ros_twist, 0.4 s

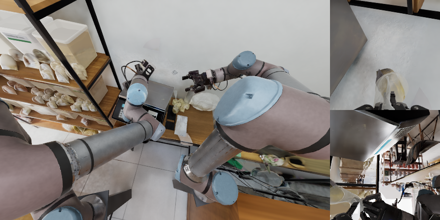R 521 -250 417, 6 95 -31, -100 7 1, 87. L 650 -24 414, 92 -12 -38, 40 29 87, 3. Camera 78 -14 884, 51 -17 -84, -18 -98 9

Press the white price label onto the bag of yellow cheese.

right_twist: {linear: {x: 0.000, y: 0.000, z: 0.000}, angular: {x: 0.00, y: 0.00, z: 0.00}}
right_gripper: {position: 0.088}
left_twist: {linear: {x: 0.033, y: 0.027, z: -0.032}, angular: {x: -0.14, y: 0.67, z: 0.09}}
left_gripper: {position: 0.000}
